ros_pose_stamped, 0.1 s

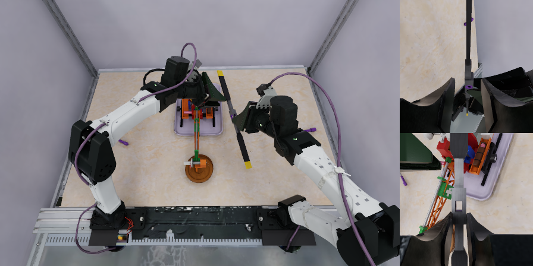R 303 -133 213, 74 54 -41, 34 -82 -46, 19. L 366 -70 239, 33 -83 -45, -10 -51 86, 36. Camera -114 -18 855, 49 2 -87, 0 -100 -2
right_pose: {position: {x: 0.3027, y: -0.1330, z: 0.2133}, orientation: {x: -0.838, y: -0.043, z: -0.454, w: 0.299}}
right_gripper: {position: 0.0189}
left_pose: {position: {x: 0.3659, y: -0.0698, z: 0.2391}, orientation: {x: 0.851, y: 0.037, z: 0.170, w: 0.495}}
left_gripper: {position: 0.0359}

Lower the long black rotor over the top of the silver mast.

right_pose: {position: {x: 0.3034, y: -0.1345, z: 0.2123}, orientation: {x: -0.839, y: -0.037, z: -0.451, w: 0.302}}
right_gripper: {position: 0.0000}
